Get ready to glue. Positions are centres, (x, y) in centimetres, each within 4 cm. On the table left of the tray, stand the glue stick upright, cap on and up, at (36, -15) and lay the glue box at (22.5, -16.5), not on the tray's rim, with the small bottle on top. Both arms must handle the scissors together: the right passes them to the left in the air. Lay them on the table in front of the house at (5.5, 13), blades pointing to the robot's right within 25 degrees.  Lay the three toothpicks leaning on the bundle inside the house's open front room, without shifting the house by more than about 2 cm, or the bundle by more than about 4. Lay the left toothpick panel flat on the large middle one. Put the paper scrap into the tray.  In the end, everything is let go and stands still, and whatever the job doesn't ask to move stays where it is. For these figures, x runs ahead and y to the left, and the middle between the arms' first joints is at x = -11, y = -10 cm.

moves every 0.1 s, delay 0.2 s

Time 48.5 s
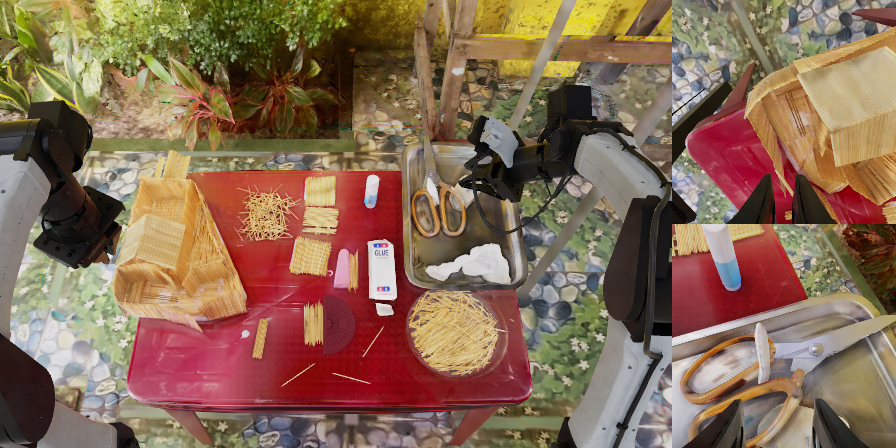C560 R555685377431566528534496594035 L418667330497600500545501589012

R494516495494498503500
R495517495494499503500
R495517495494499503500
R495518495493499503500
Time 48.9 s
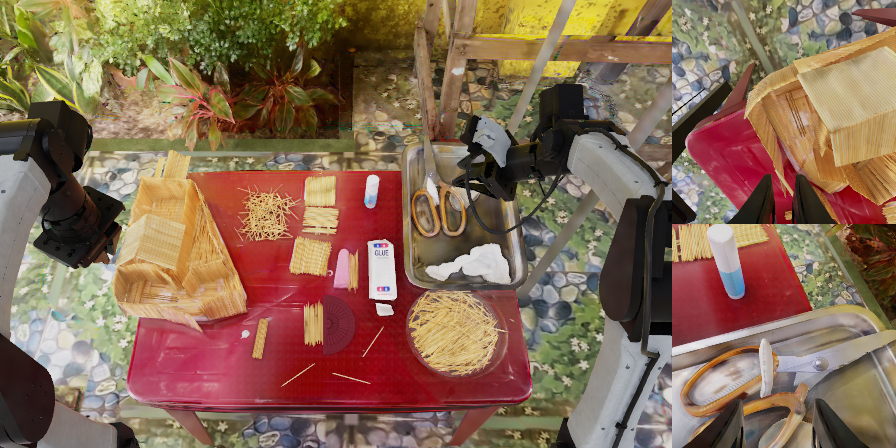C560 R553684378430566528533495594035 L418667330497600500545501589012

R496516494494498503500
R496511495495499502500
R497503496498499502500
R498498497
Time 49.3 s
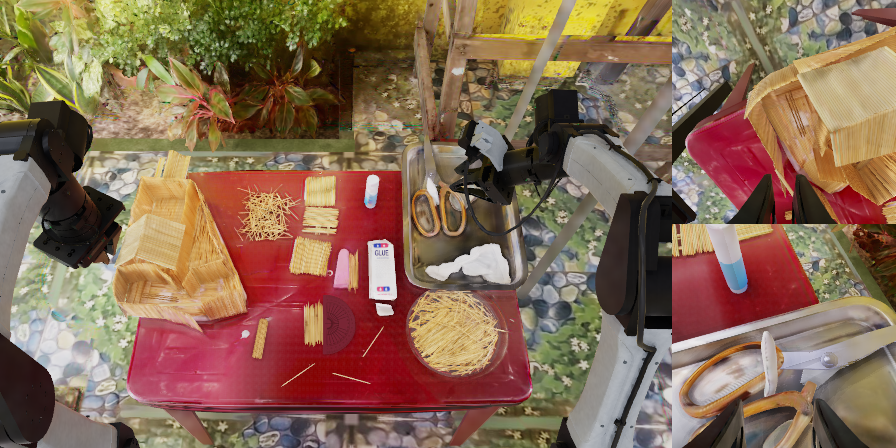C560 R552689377429566524532500595035 L418667330497600500545501589012

R499499498
R500499498
hold
hold
